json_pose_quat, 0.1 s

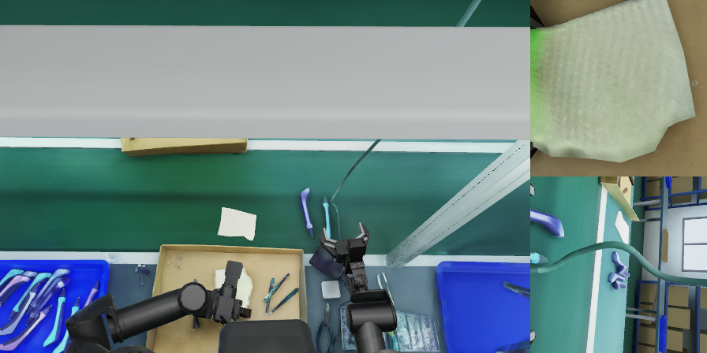R 462 -233 125, 95 13 -27, 14 -99 2, 107. L 211 112 2, 1 0 -100, -18 -98 -1, 91. Camera 67 -5 1356, 41 1 -91, 1 -100 0
{"right": {"position": [0.462, -0.233, 0.125], "rotation": [0.035, -0.795, -0.064, -0.603], "gripper": 0.107}, "left": {"position": [0.211, 0.112, 0.002], "rotation": [0.003, -0.996, 0.088, -0.003], "gripper": 0.091}}

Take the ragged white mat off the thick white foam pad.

{"left": {"position": [0.211, 0.111, 0.022], "rotation": [0.002, -0.996, 0.092, -0.003], "gripper": 0.078}}
